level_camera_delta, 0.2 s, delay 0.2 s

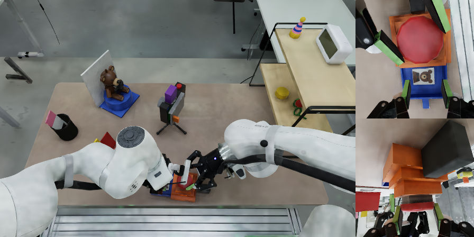R 40 789 238, -76 57 -31, 38 0 -93, 55. L -38 821 244, 20 98 -2, -16 1 -99, 54. Camera 879, 1 85 53, 100 -2 0

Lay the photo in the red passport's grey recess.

R500500500500500500460 L506521501500500500501
